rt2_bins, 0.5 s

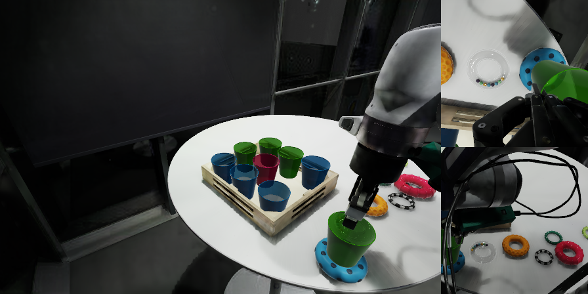R 432 188 89, -1 13 -99, -37 92 13, 3. Camera 286 563 448, 76 -42 -49, -51 -86 -4

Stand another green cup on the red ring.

0 128 128 128 128 128 128 137
